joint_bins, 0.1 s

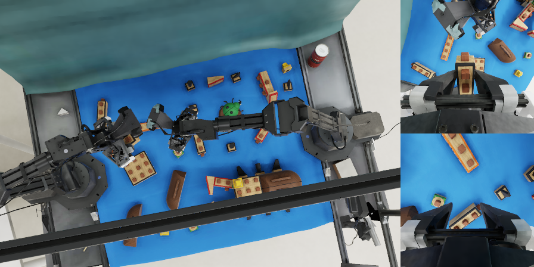R joints -9 37 -25 -9 71 36, 99 63 80, 18 4 -98, 82 -55 13, 55. L joints 15 -36 29 -1 75 -7, 55 231 275, 12 -34 -93, -93 -38 2, 31. Camera -193 47 1399, 20 -3 -98, -18 -98 0

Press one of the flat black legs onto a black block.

119 127 129 133 130 93 212 128 128 128 128 128 128 0
